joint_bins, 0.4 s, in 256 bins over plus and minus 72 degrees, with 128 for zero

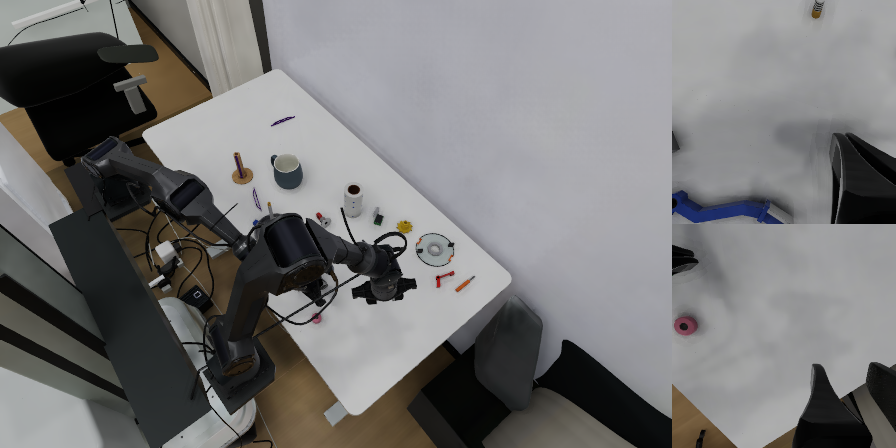R joints -14 113 -56 10 28 -79, 346 -364 146, 16 3 -99, 84 -52 12, 35. L joints -70 166 -131 41 49 -87, 279 -209 44, 54 -12 -84, -16 -99 4, 1. Camera -2 -611 1095, 34 43 -84, 78 -62 0

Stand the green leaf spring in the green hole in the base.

132 132 127 136 131 141 91 144 109 161 136 111 139 0
